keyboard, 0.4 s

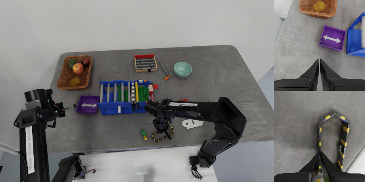R 110 837 314, 0 100 0, 43 0 -90, 2. L -355 638 339, -12 82 56, 97 -2 23, 0. Camera 865, -1 82 57, 100 1 0

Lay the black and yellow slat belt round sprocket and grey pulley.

R> r10 x2
